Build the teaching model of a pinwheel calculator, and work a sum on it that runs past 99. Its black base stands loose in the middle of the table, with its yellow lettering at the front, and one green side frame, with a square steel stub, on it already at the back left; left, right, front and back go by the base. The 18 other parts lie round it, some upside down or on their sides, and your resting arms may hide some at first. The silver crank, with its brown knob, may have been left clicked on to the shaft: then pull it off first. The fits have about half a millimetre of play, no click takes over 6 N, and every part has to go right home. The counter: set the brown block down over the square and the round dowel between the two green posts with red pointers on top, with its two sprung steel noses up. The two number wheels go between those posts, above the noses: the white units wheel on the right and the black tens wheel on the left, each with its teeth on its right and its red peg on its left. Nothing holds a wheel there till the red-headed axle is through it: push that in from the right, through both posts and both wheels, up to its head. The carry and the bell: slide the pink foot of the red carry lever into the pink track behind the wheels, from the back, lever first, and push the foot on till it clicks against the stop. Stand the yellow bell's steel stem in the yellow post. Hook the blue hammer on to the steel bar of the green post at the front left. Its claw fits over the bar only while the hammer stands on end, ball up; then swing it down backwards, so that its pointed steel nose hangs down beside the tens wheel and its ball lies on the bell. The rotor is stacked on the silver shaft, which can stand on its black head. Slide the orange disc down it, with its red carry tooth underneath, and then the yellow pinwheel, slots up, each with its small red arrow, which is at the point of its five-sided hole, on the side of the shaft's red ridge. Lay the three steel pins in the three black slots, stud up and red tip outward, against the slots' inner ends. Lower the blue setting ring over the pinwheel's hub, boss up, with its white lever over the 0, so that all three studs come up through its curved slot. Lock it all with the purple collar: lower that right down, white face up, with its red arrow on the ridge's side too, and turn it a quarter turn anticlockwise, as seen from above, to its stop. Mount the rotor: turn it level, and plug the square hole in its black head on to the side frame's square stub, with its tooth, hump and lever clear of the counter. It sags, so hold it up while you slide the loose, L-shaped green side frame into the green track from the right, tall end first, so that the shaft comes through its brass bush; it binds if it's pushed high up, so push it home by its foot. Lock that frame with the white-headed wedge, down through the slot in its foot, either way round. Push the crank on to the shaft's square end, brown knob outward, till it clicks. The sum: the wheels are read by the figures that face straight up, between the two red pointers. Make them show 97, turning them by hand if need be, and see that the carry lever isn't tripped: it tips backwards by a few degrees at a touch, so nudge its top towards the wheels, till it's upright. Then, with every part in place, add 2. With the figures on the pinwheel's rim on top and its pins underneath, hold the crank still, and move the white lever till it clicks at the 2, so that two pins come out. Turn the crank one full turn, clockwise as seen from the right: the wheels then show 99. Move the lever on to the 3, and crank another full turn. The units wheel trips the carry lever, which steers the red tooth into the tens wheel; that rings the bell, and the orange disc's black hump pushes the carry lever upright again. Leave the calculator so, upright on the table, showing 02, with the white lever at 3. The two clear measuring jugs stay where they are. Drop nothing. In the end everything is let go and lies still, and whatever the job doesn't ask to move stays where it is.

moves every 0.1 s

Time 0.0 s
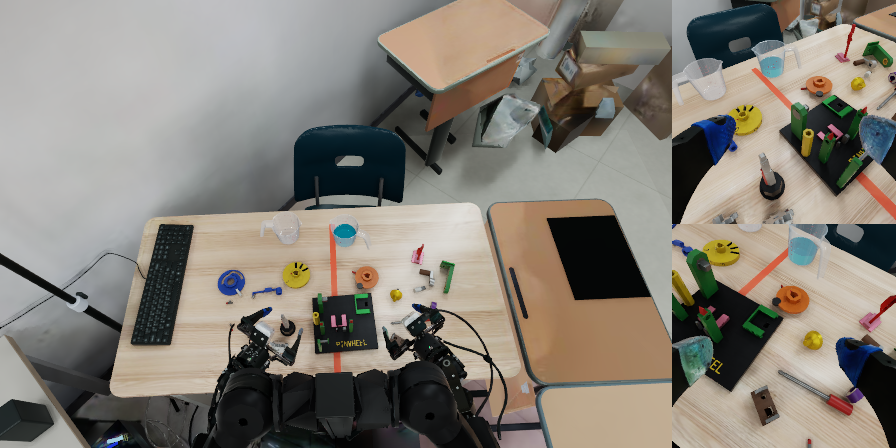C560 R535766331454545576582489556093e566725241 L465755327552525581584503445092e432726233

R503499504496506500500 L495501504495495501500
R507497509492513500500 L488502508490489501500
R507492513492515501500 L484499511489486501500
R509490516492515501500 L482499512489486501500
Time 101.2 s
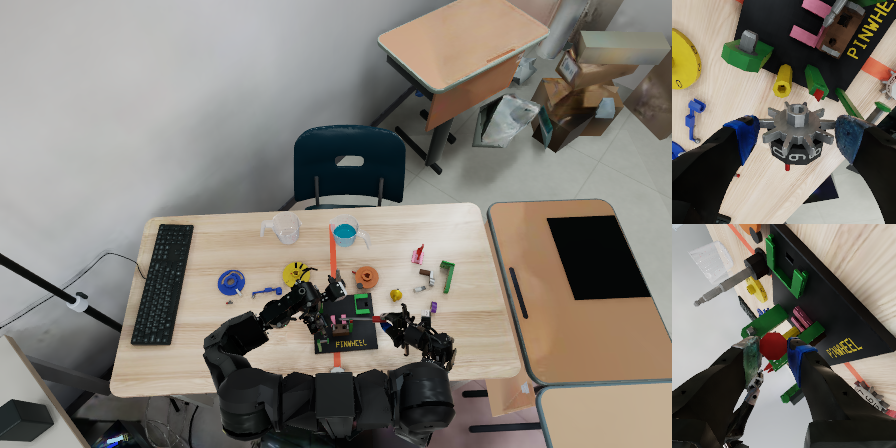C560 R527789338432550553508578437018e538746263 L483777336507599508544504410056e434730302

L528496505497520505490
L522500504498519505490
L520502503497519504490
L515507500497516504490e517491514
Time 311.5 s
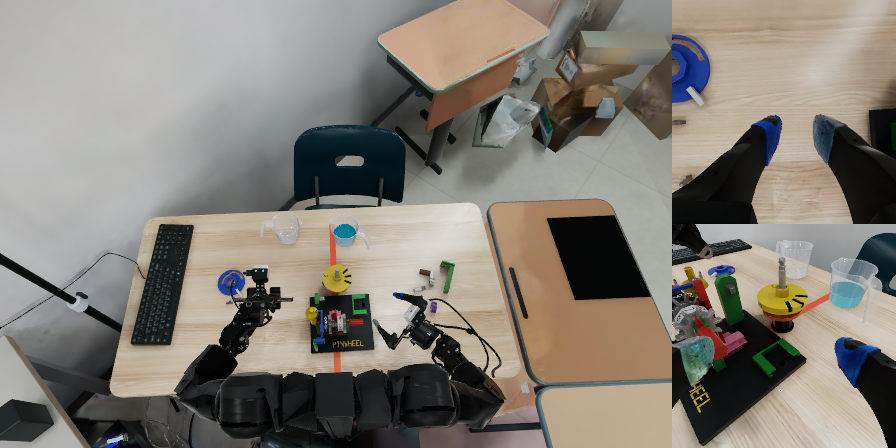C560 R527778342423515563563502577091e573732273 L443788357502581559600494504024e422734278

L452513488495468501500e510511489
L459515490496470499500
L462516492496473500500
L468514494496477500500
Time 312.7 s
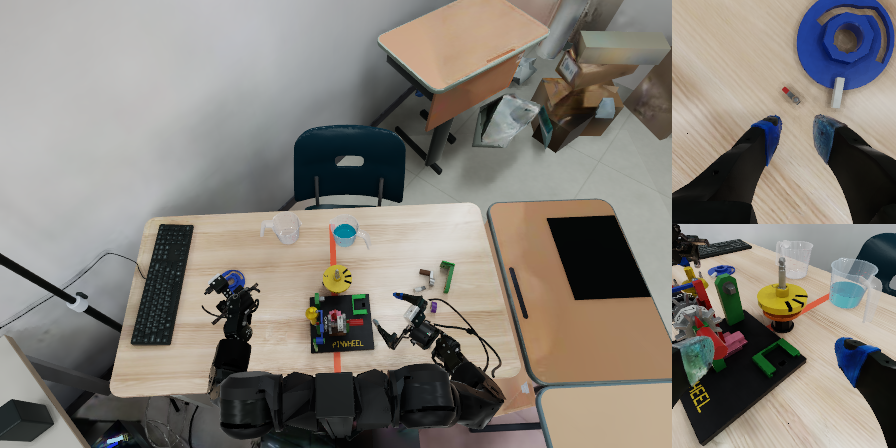C560 R527778342423515563563502577091e573732273 L413802353462586534568501574024e435741284

hold
hold
L498504503
L495508505501499499500
L495510504
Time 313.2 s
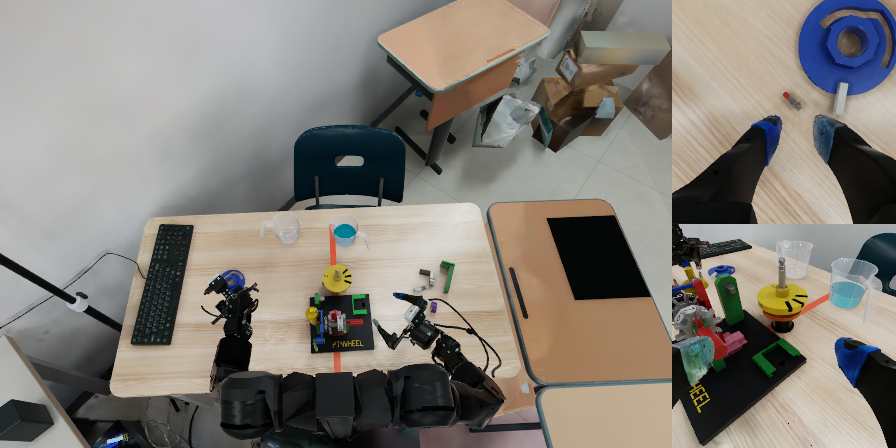C560 R527778342423515563563502577091e573732273 L412804354461586534567501574024e437741286

L496508504
L498507503
L498506504e510502507
L497506503e510502507
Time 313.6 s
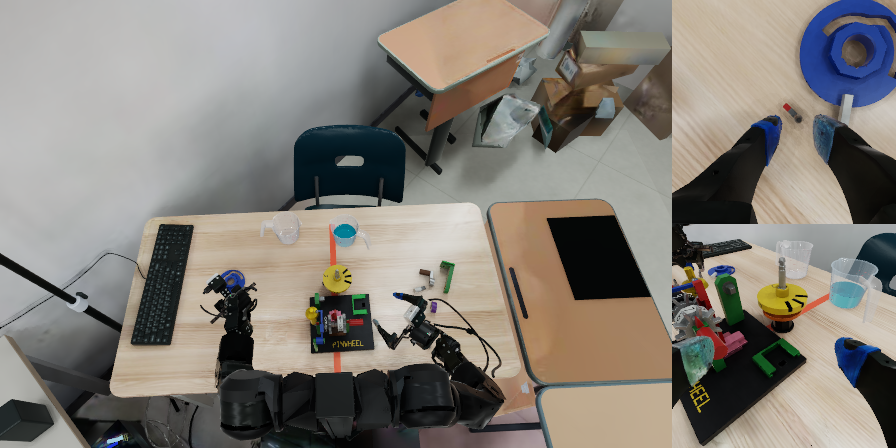C560 R527778342423515563563502577091e573732273 L410807355461585534567501574024e439741288

L499508502
L499506501
L499502501
hold
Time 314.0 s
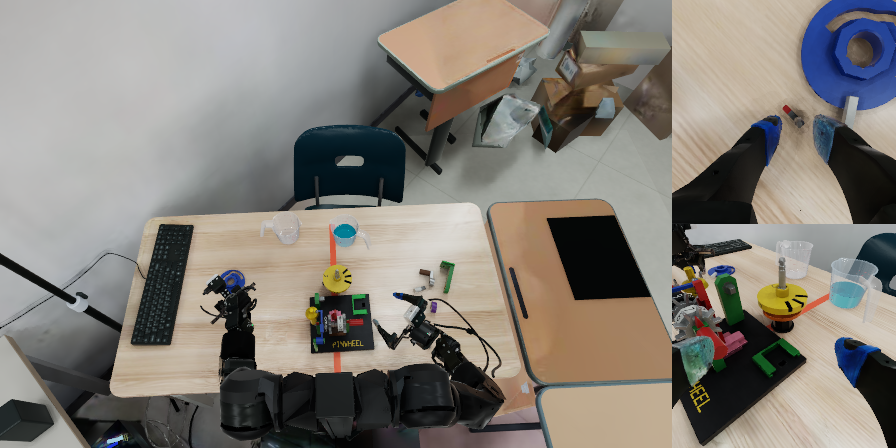C560 R527778342423515563563502577091e573732273 L410808355462586534566500575024e440741290

L500500501501500500477
L500500501500500500477
L501500500500500500490
hold
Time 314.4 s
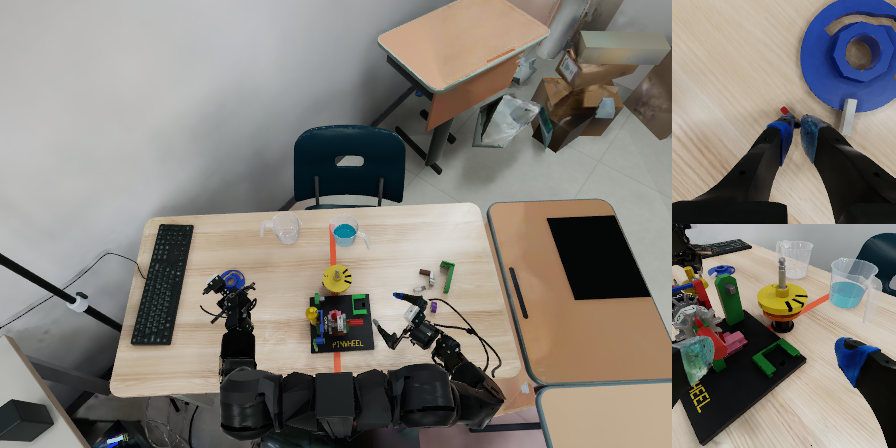C560 R527778342423515563563502577091e573732273 L410808356462586534566500575006e440741290

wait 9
L499489500
L500477500500501500496
L501475499501510501496
L503481497501517502496
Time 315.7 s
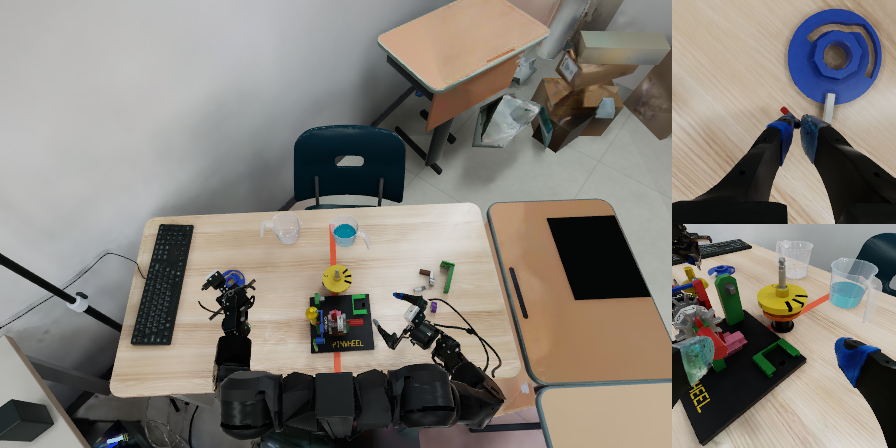C560 R527778342423515563563502577091e573732273 L412802356465586537570498572006e437741286

L508487491499521501496
L512488490499523501496e490501474
L515488487500526501496e489499472
L519489484500528500496
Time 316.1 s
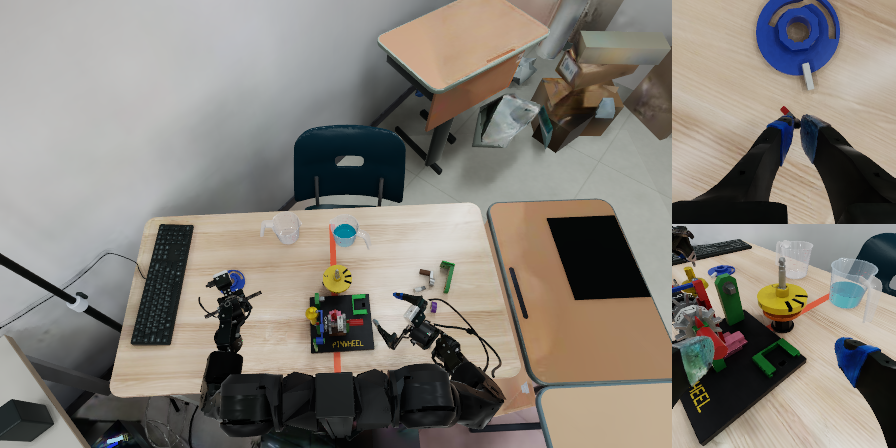C560 R527778342423515563563502577091e573732273 L417797353478586546590499544006e432741276

L520492481500530501496
L523495480500532501496
L525501480499531501496
L523504481499529501496
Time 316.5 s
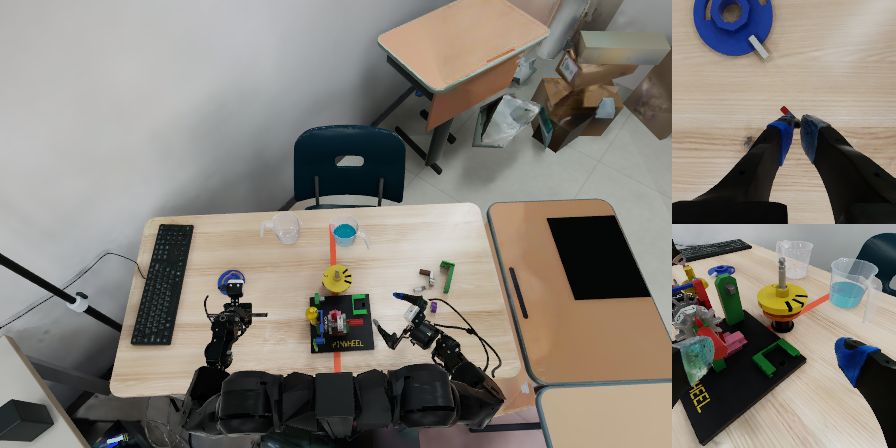C560 R527778342423515563563502577091e573732273 L428795345502586551600499497006e425737267

L520506484499526500496
L516508486499524500496
L512509489500521501496
L509511489499519501496
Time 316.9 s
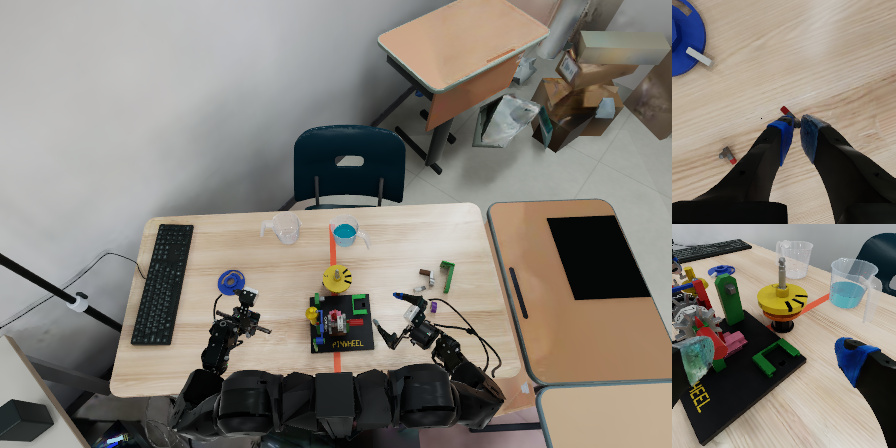C560 R527778342423515563563502577091e573732273 L436797341520585548593498463006e421734265

L507513490499518501496
L505514492499518501496
L502517496500513501496
L499522498500507501496
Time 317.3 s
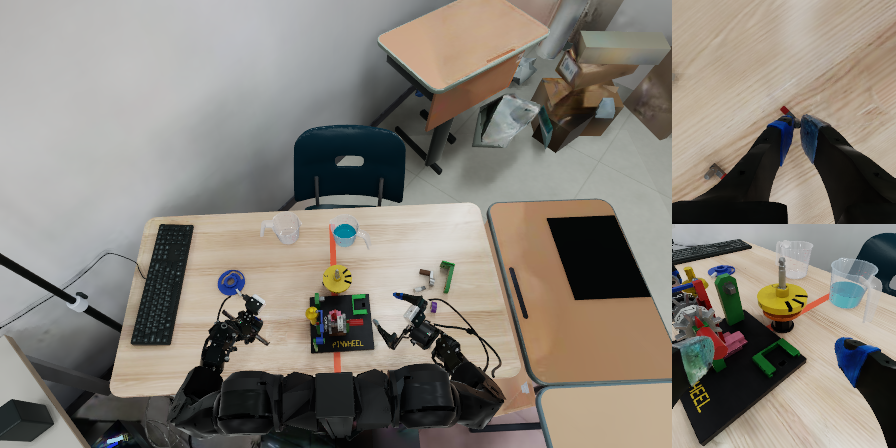C560 R527778342423515563563502577091e573732273 L438803338529586542583500444006e421733267

L499516498
L500506499
L498500502
L498500501
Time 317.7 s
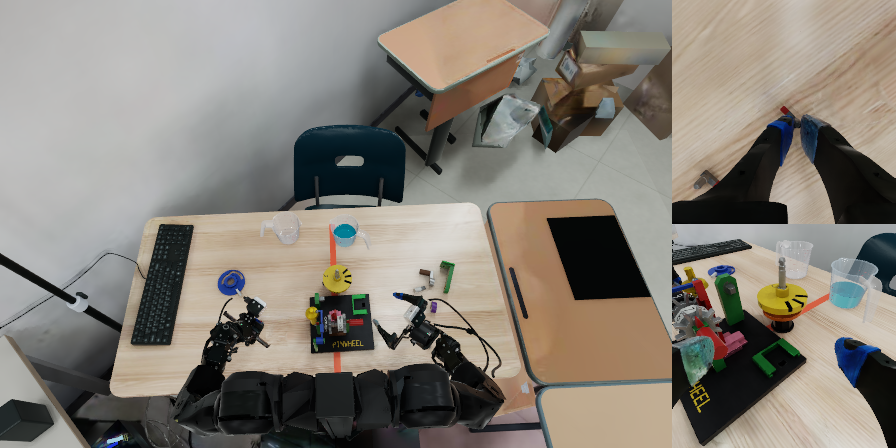C560 R527778342423515563563502577091e573732273 L438806337530586541582499443006e422734269

hold
hold
hold
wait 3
L500502500
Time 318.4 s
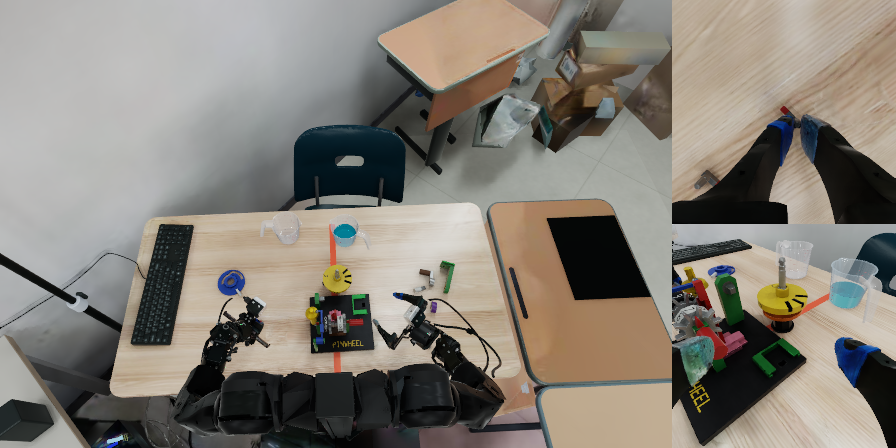C560 R527778342423515563563502577091e573732273 L438806338530586542582499443006e422734269

L500504500499501500496
L500506500
L501506501
L501503500
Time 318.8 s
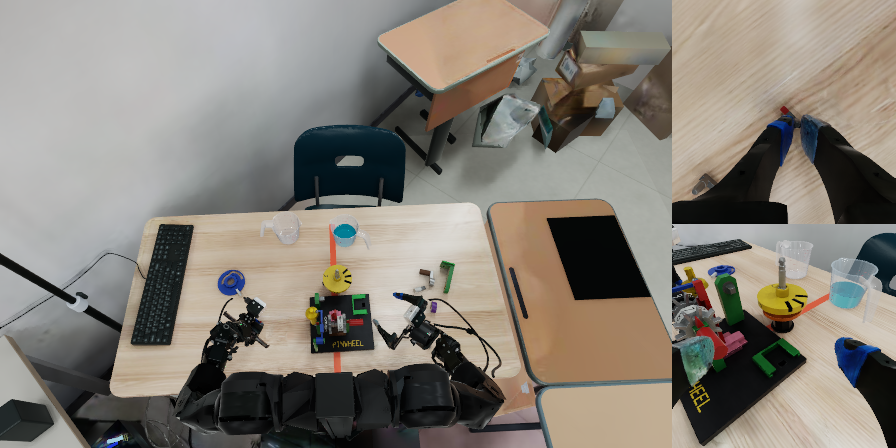C560 R527778342423515563563502577091e573732273 L438808338530586541582499442006e422735270

Le497497502
hold
hold
hold
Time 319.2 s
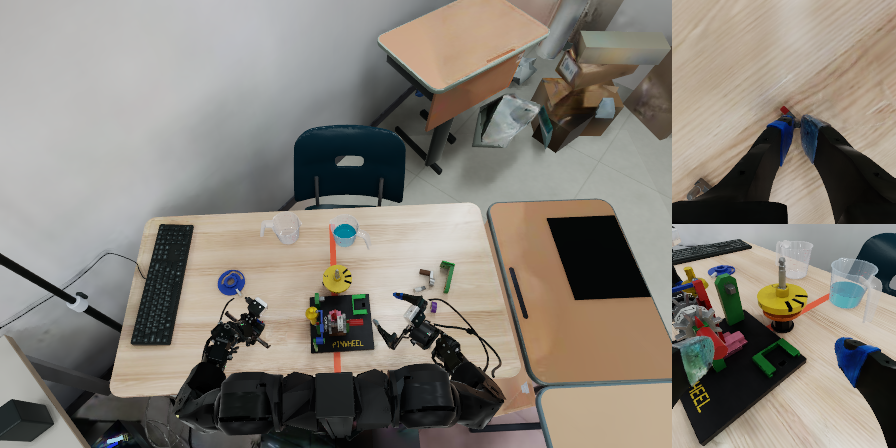C560 R527778342423515563563502577091e573732273 L439808338531586540581498441006e422735270

hold
L500500500500500500518
L500500500500500500518
L500500500500500500513
hold
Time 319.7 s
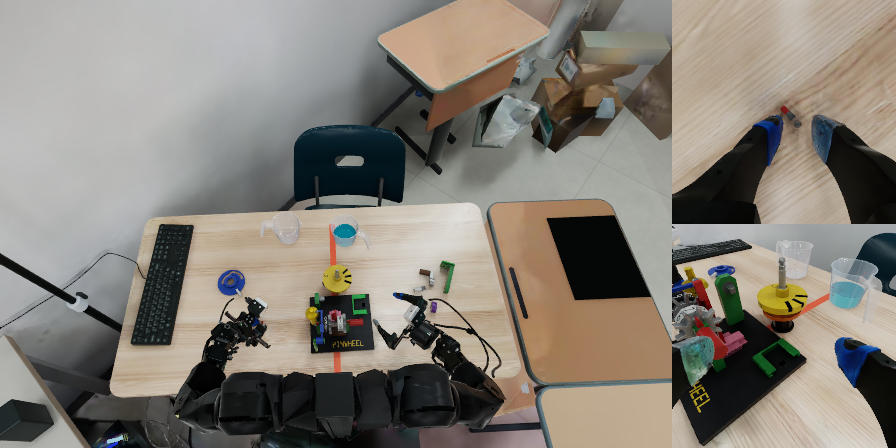C560 R527778342423515563563502577091e573732273 L439808337531586540581498441022e422734270

hold
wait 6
L496490495
L493481490
L492481490501496501500
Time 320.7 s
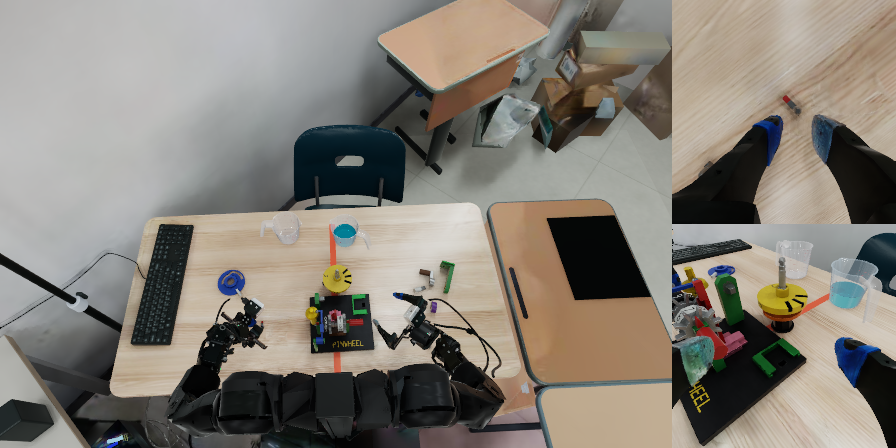C560 R527778342423515563563502577091e573732273 L436804336530586541582499443022e419732267

L496486492502491500500
L500492493503487499500
L502496494503485499500
L504498495503484499500
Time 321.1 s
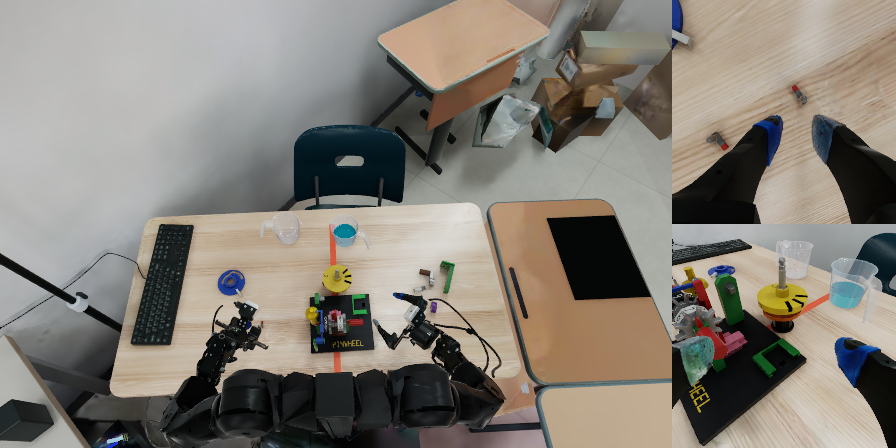C560 R527778342423515563563502577091e573732273 L435800334521584550592502460022e418730261

L506499496504484498500
L507499495504484497500
L505499495504483497500
L506499497504483498500
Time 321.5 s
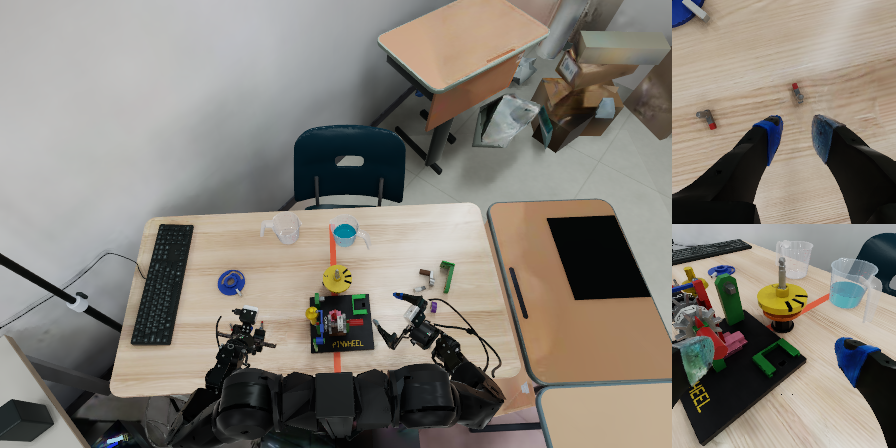C560 R527778342423515563563502577091e573732273 L436800332511581557598501480022e422732256

L506500498504483498500
L506500499505483498500
L504500499505483498500
L503502501503487498500
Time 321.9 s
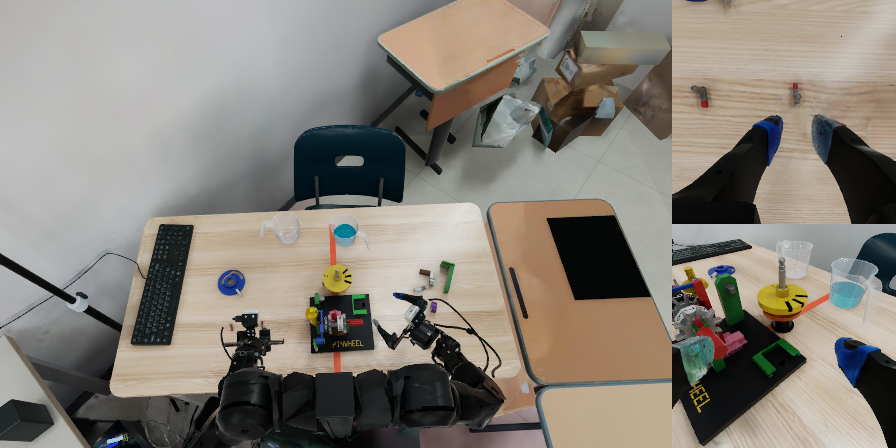C560 R527778342423515563563502577091e573732273 L437801332497578563600499505022e428736252

L501504504502491499500
L499504506503493500500
L499503504502496500500
hold
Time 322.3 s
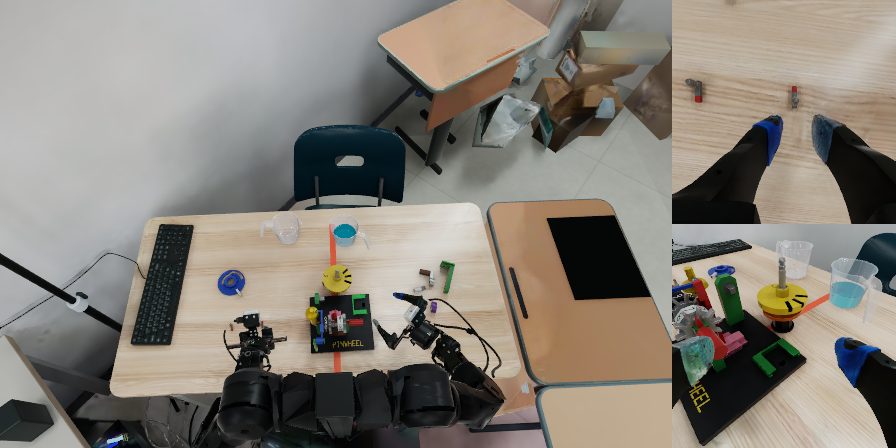C560 R527778342423515563563502577091e573732273 L438802332493576564599498514022e432739252

hold
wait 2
L499504504
L499508507
L500506506
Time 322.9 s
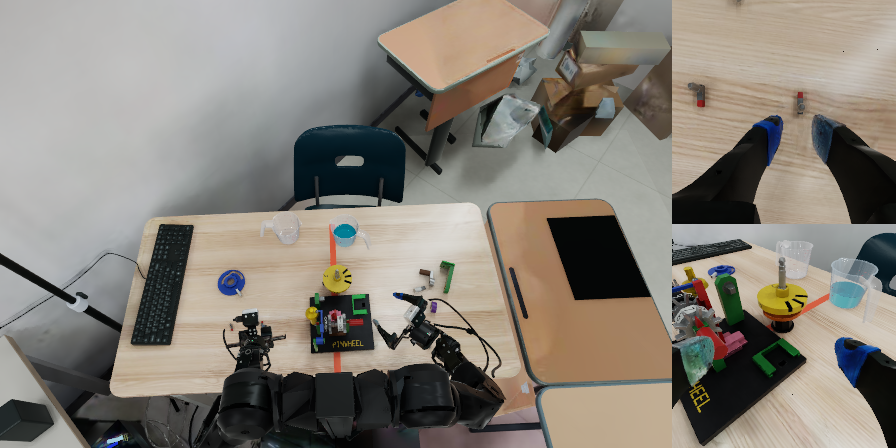C560 R527778342423515563563502577091e573732273 L437804334491576564599498516022e433740254

L502505505
L502506505
L501507505
L501507505
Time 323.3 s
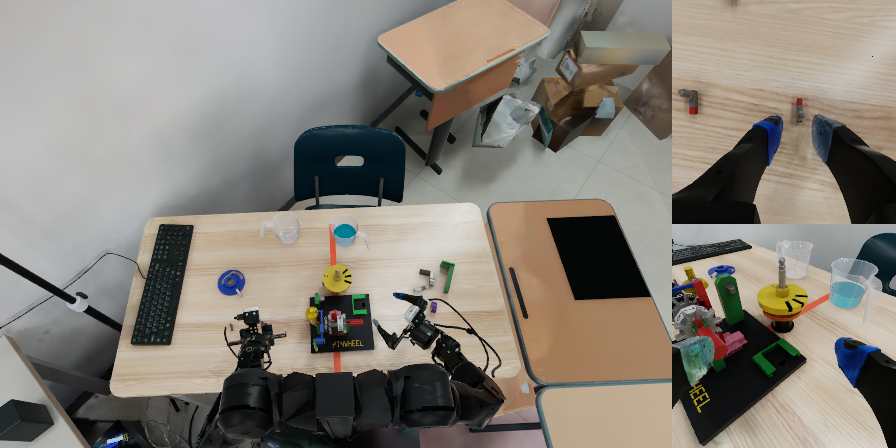C560 R527778342423515563563502577091e573732273 L437806336491576564599498516022e434741256

L501506505
L501506505
L501505504
L501503502
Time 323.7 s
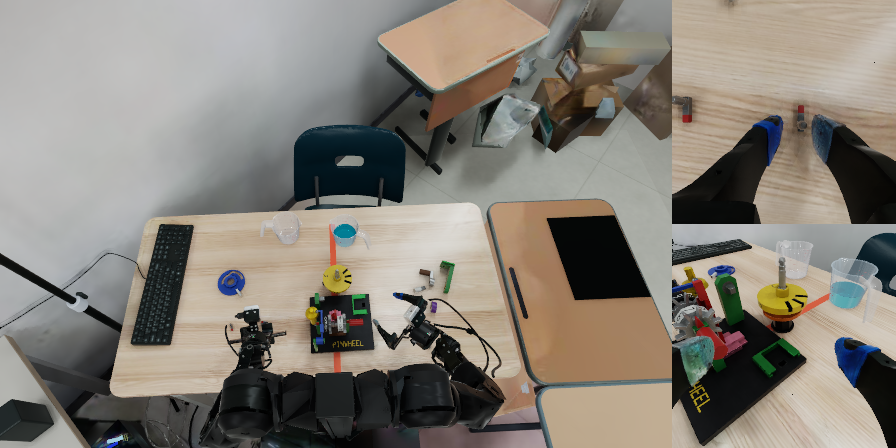C560 R527778342423515563563502577091e573732273 L436808338491576564599498516022e435742258

L502501501
L502501500500501500478
L502501500500501500478
L501500500500500500491
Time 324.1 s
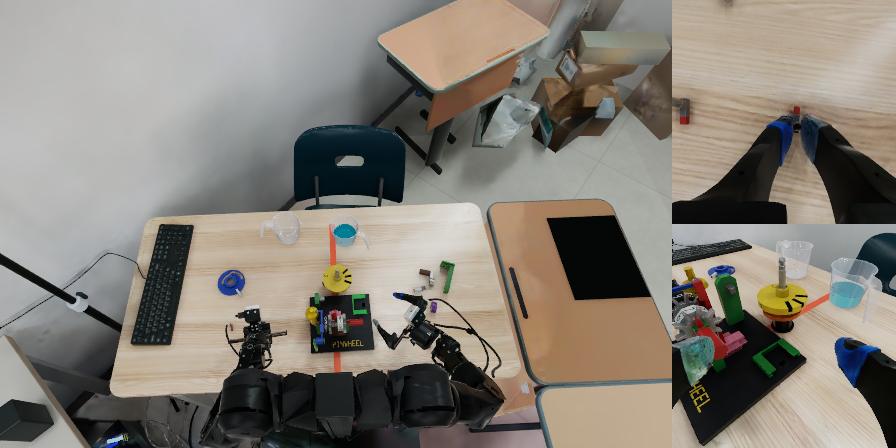C560 R527778342423515563563502577091e573732273 L437808338491576565599498516006e435742258

L501500499500500499495
L501500500500500499495
L500500500500500500495
hold
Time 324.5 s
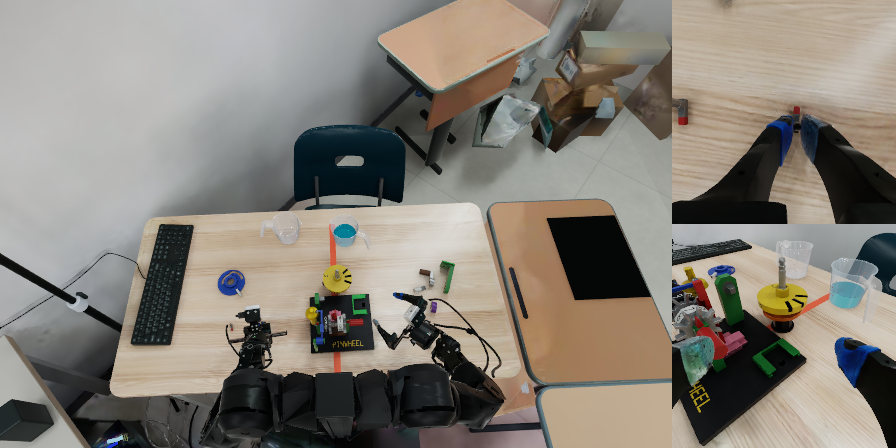C560 R527778342423515563563502577091e573732273 L437808338491576565599498515006e434742258

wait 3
L501487500
L501473501
L505456505502505500495
L508447507502508501495
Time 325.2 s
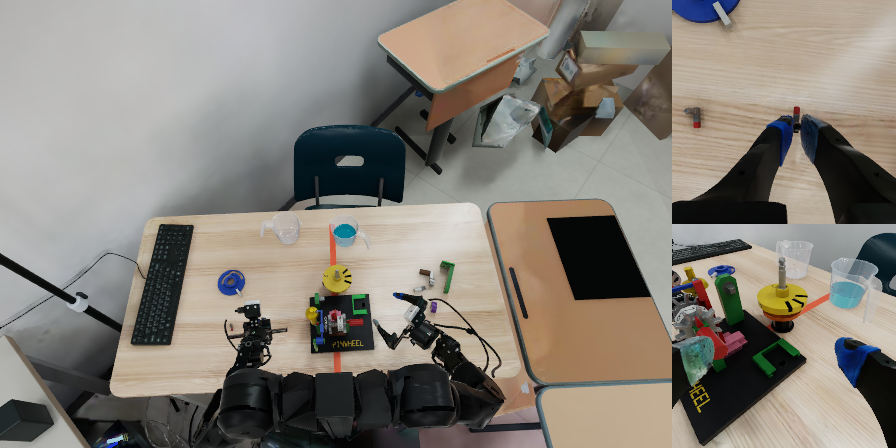C560 R527778342423515563563502577091e573732273 L439797339494576565599498511006e431739256

L513443510501509501495
L516443512502509500495
L519444514502509500495
L520444516503510501495
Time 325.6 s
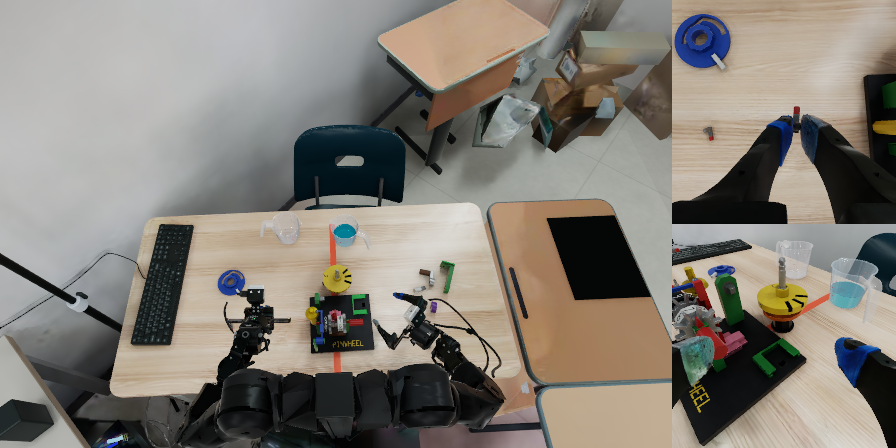C560 R527778342423515563563502577091e573732273 L446776342502577564600498499006e425736260

L525445519503511501495
L528448519502511500495
L533452523503512500495
L535455525504513501495
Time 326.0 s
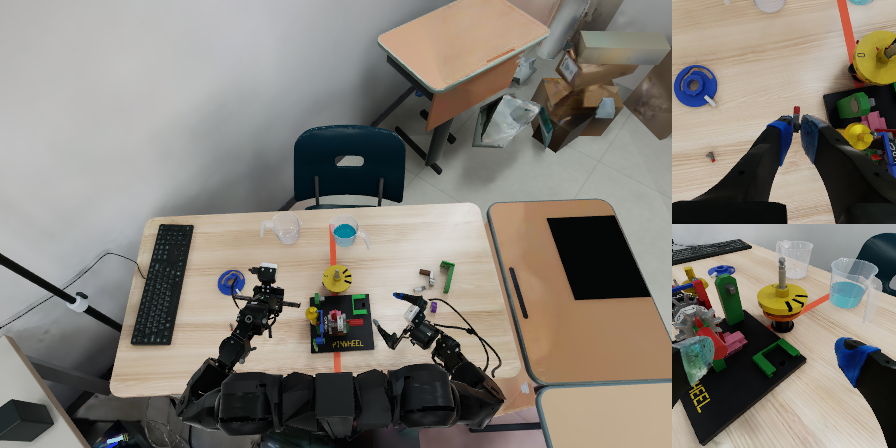C560 R527778342423515563563502577091e573732273 L457758349511577563599499484006e423735273

L535465523503512500495
L531473522503511500495
L529481519501510501495
L517489512500506501495
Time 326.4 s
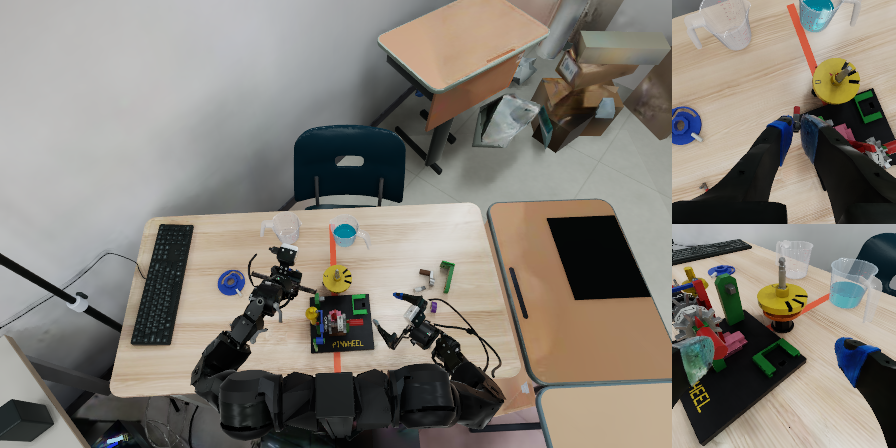C560 R527778342423515563563502577091e573732273 L470748356521575563595499470006e428735288

L519494513501506500495e501490521
L525498516500509501495e504489524
L530497520501510502495
L519497514501506500495
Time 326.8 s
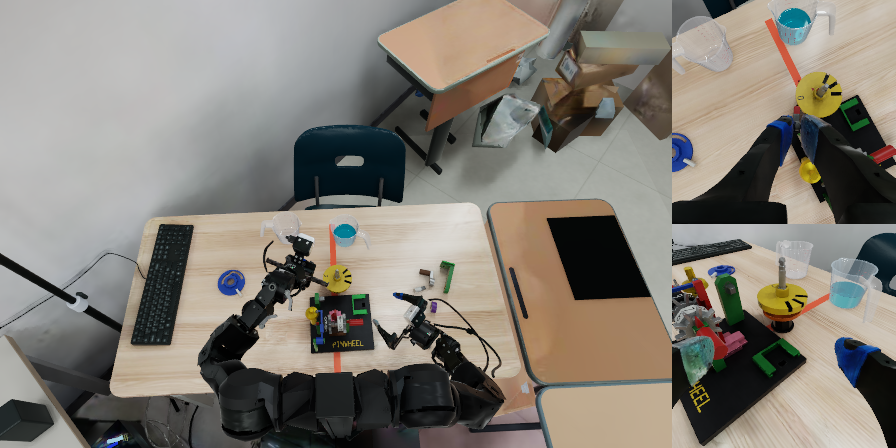C560 R527778342423515563563502577091e573732273 L479747362527575560591499459006e432733296

L519505512500506500495
L522513515500508501495e509496513
L530516517500511501495e513496516
L516510510500506501495
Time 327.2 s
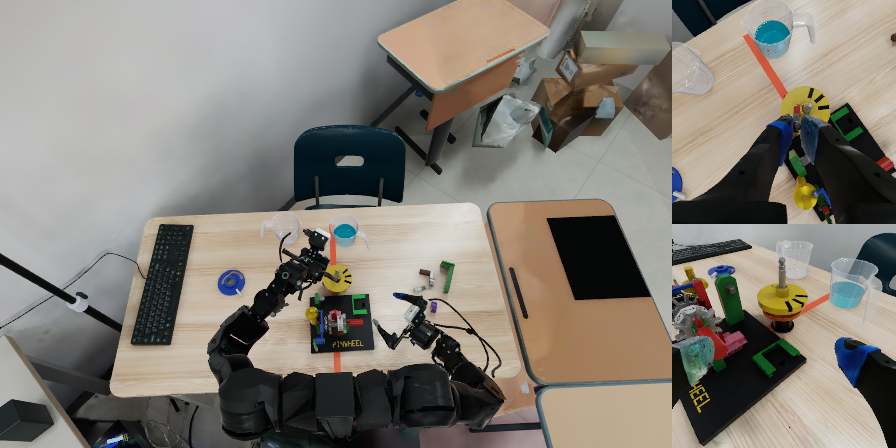C560 R527778342423515563563502577091e573732273 L487751367533575557587500450006e436732301

L513514509500505500495
L517522512500507500495
L521530512499508501495
L513518507499505501495
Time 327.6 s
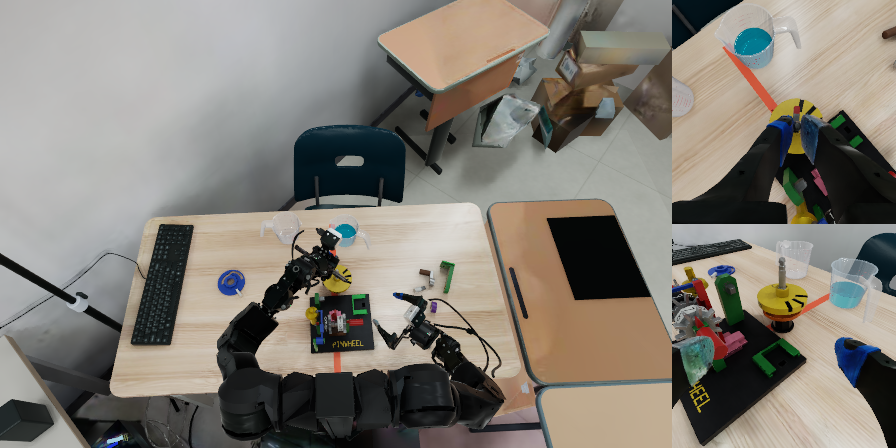C560 R527778342423515563563502577091e573732273 L495759371539575554581500442006e440733303

L509520506499504501495
L512526509501506500495
L513535508500507501495
L508523504499504501495
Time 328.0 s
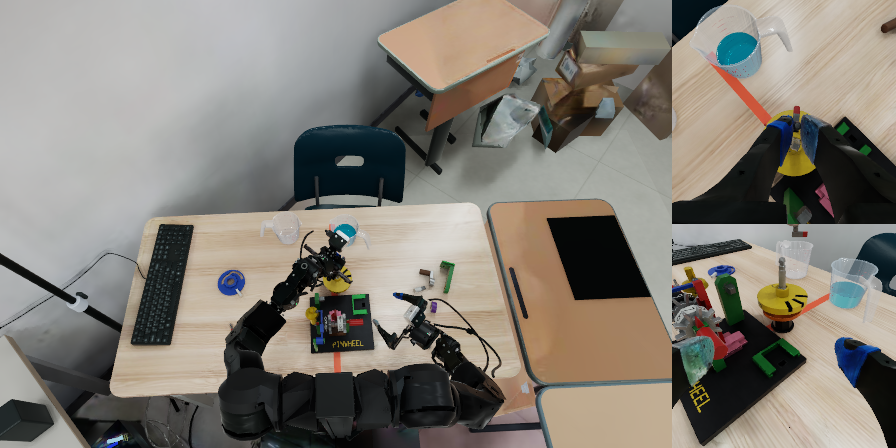C560 R527778342423515563563502577091e573732273 L500769374543575551576500435006e445733305

L505524503499503501495
L507526505500505501495
L506530503499505502495
L504525503499504501495
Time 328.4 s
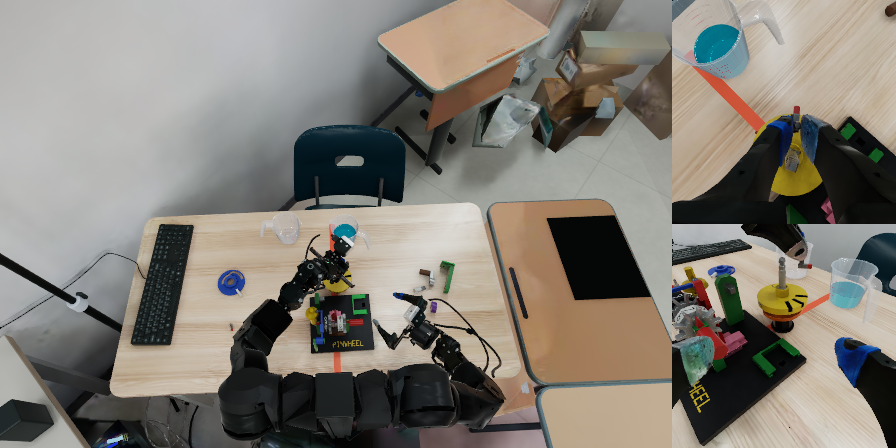C560 R527778342423515563563502577091e573732273 L503779375546575548572500430006e449733306

L501513503
L500511502
L501511502
L501513500
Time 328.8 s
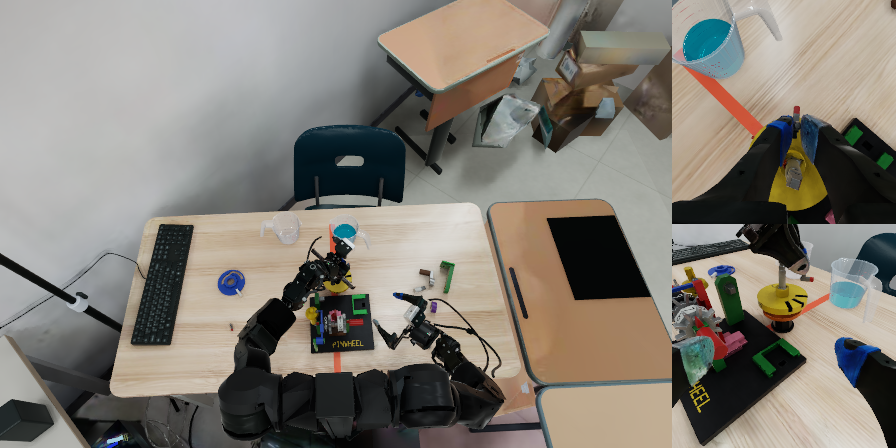C560 R527778342423515563563502577091e573732273 L504783376547575547571500430006e452733306

L500511500500501501495
L500509500
L500508501
L500507502
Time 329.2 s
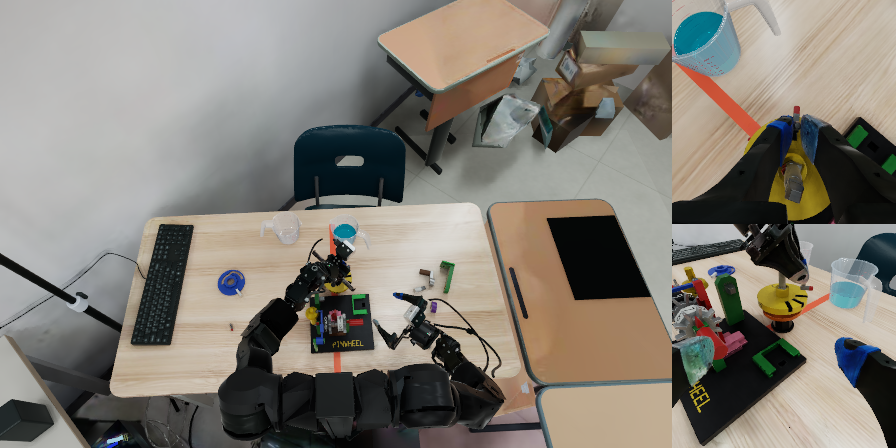C560 R527778342423515563563502577091e573732273 L504787376547575547571500429006e454733307

L500508501500501500495
L500505500
L498502500
Le497496503
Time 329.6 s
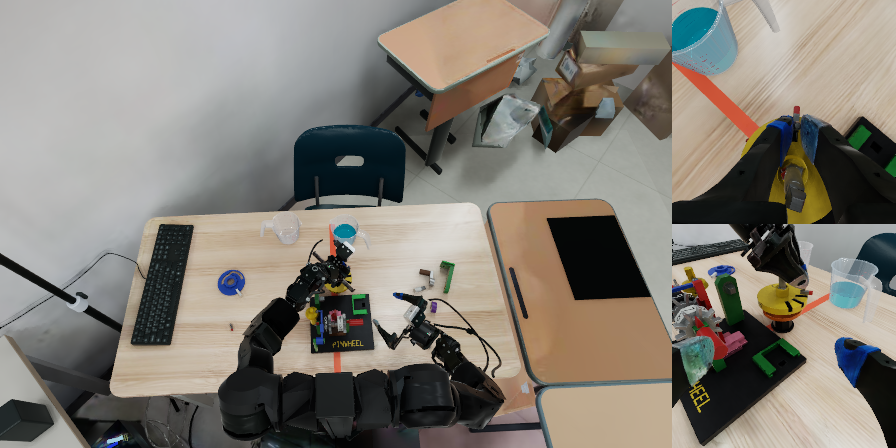C560 R527778342423515563563502577091e573732273 L505788376548575546570499428006e454733307

Le498496503
L498500502
L497500503
hold
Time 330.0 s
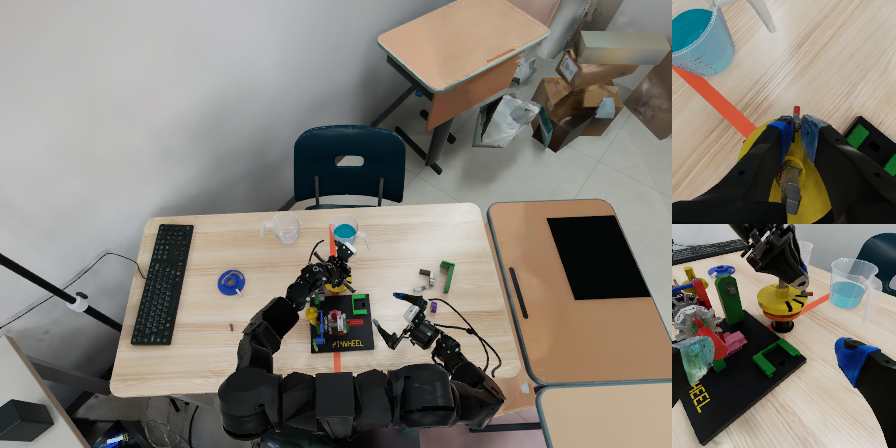C560 R527778342423515563563502577091e573732273 L505788376548575546569500428006e454732308

hold
hold
hold
hold
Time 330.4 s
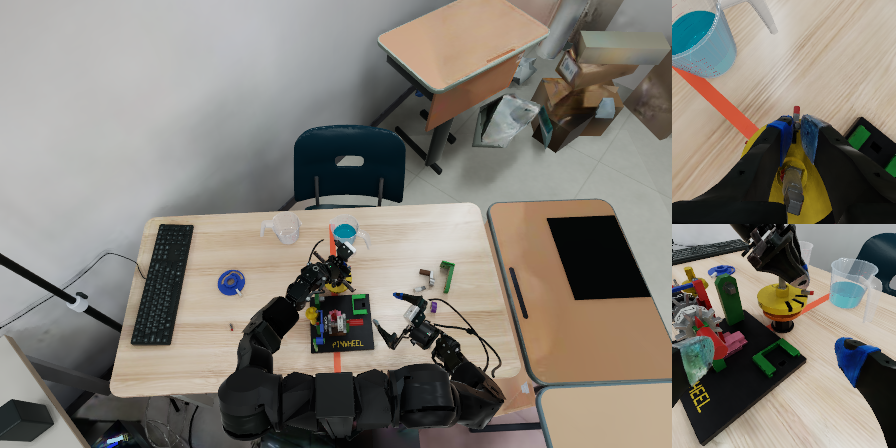C560 R527778342423515563563502577091e573732273 L505788376548575546569501428006e454732308

hold
hold
L500502500
L499504499500500501495
L499504499
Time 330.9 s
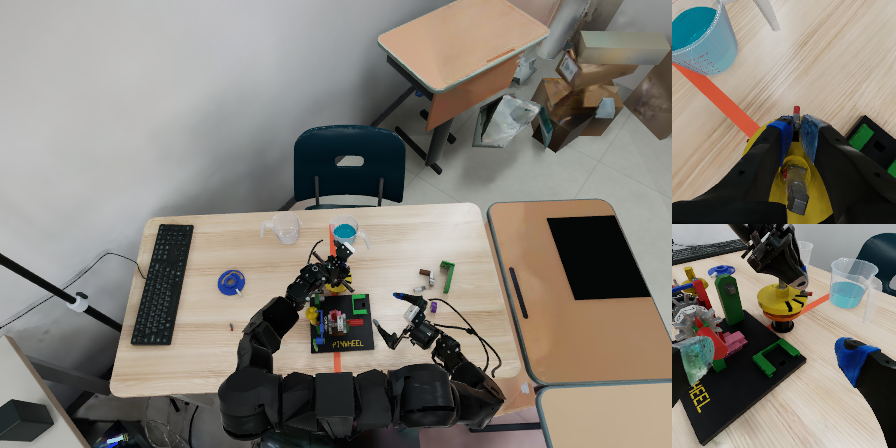C560 R527778342423515563563502577091e573732273 L504789376547575546569501428006e454732308

L500504499
L501504499
L501504499
L500502499
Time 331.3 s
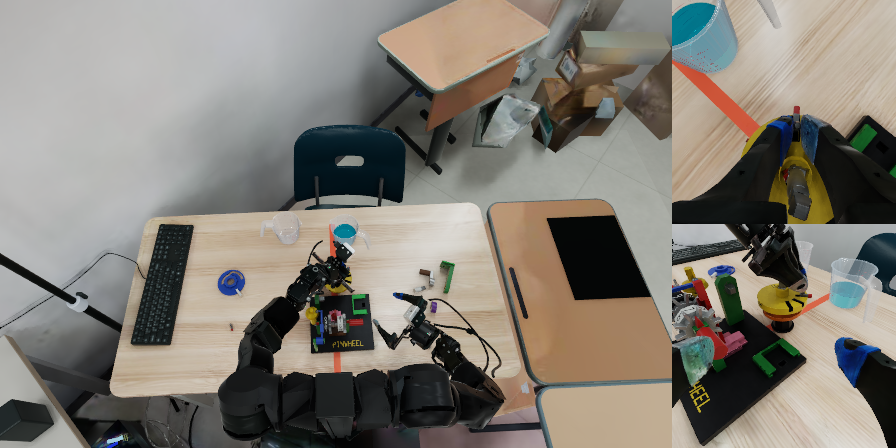C560 R527778342423515563563502577091e573732273 L504790377547575547570501429006e455732308

L498501499
L497501498
L497501498
L497501499
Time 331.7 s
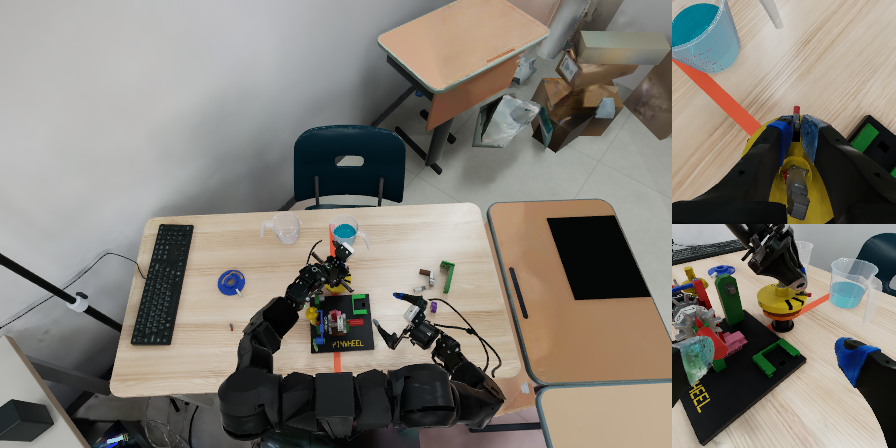C560 R527778342423515563563502577091e573732273 L503790377547575547570501429006e454732308

L497501499
L497501499
L497501499e495497503
L498501498e496497503
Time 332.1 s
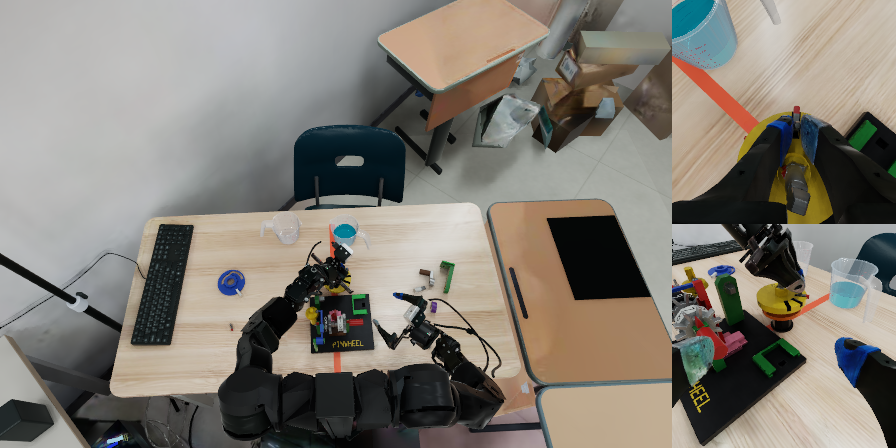C560 R527778342423515563563502577091e573732273 L503791376547575546570500428006e453732308

L498502499
hold
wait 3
L500501499
L499502499
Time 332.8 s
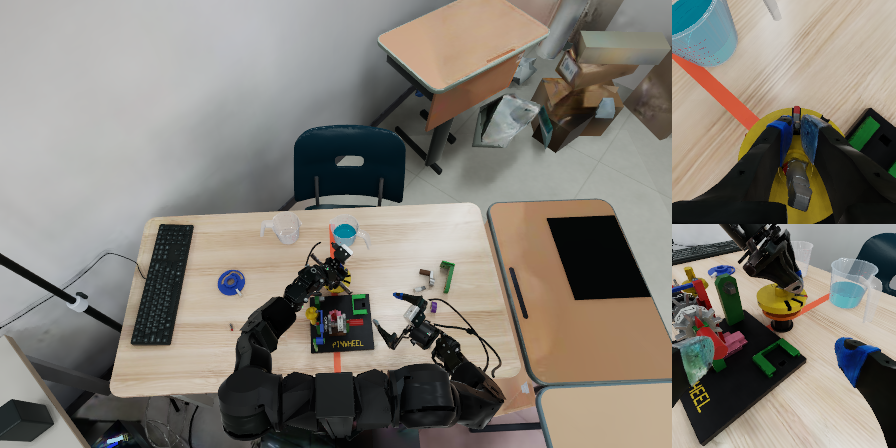C560 R527778342423515563563502577091e573732273 L502791376547576546569501428006e453732308

L499502499
L499502499
L498502498
L497502497
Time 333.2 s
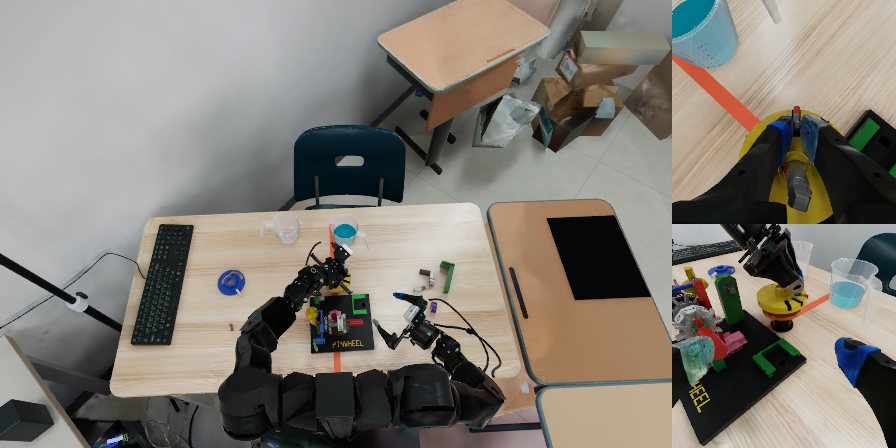C560 R527778342423515562563502577091e573732273 L503791376547575546569501428006e453732308

L497502497
L497502498
L498502498
L498503498
